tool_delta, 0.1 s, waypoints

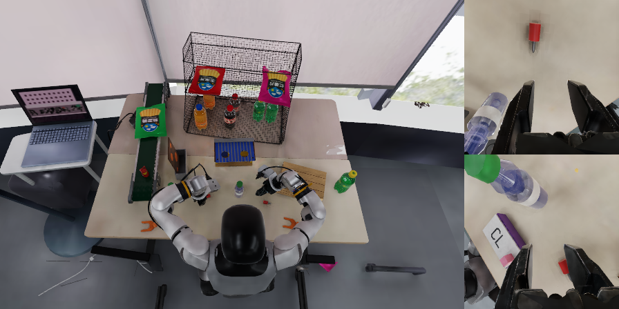R 139 1053 441, -55 84 -3, 61 42 67, 33. L -118 1062 404, -3 100 4, 50 5 -86, 35. Camera 1126, 2 86 51, 100 -2 0

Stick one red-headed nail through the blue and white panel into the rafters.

R493508498490488488501 L537483517497494508501
